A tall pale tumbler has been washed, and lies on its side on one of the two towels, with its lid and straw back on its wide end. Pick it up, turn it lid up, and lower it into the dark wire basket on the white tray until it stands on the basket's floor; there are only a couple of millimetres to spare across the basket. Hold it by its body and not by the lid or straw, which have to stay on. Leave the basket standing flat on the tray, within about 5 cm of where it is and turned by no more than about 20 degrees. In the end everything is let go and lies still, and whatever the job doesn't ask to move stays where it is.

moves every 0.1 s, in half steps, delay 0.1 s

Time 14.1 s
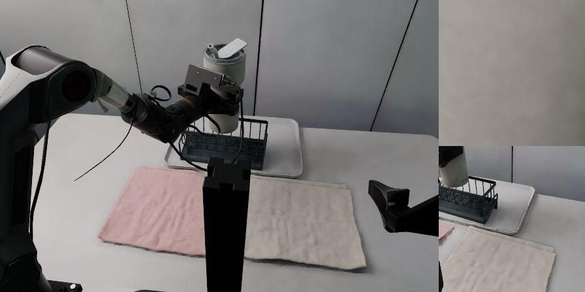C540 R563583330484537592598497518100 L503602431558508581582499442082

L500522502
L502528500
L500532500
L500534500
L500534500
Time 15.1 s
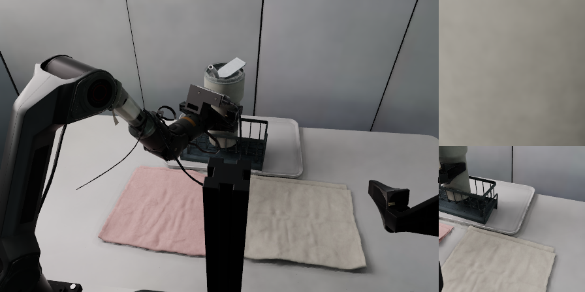C540 R563583330484537592598497518100 L503614431558508581582499442082

L500512500
L500504500
hold
hold
L500502500498500500519
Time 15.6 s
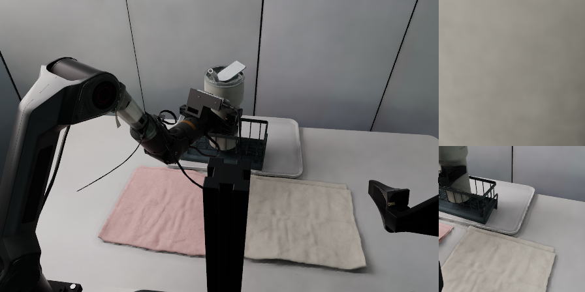C540 R563583330484537592598497518100 L503615431558508581582499442082

L500502500498500500519
L500504500498500500515
L498526498493500505500
L498538496489500507500
L498538496489500507500
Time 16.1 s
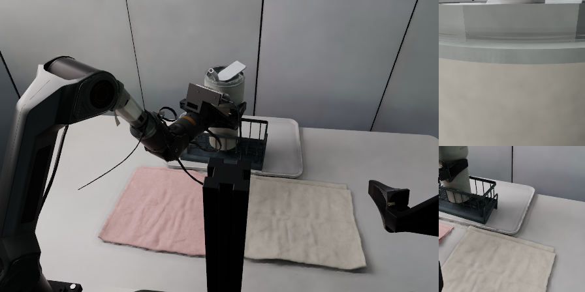C540 R563583330484537592598497518100 L503610432558502582582499442099

L498536496491500507500
L490530487493500505500
L483522478495500505500
L471510459
L461490444498500500500
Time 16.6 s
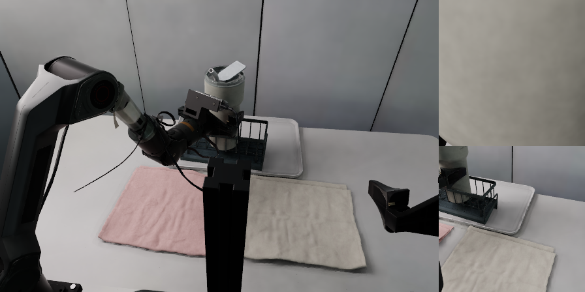C540 R563583330484537592598497518100 L501616429557509581582499442099

L453470433
L449460430502500498500
L454456435
L461454444
L473460461
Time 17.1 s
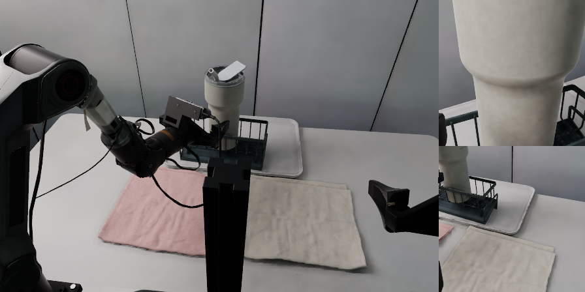C540 R563583330484537592598497518100 L491613415557512581582498443099

L483468476
L491476489
L497482494
L500486496
L500490498
